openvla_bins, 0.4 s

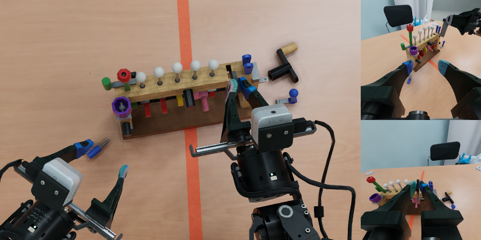R 76 -44 768, -23 -91 35, 97 -18 18, 6. L -101 53 773, 56 -66 50, 82 55 -19, 52. Camera 918, 0 -30 -95

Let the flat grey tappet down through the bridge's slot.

128 106 139 139 145 133 0 70 111 140 167 140 127 166
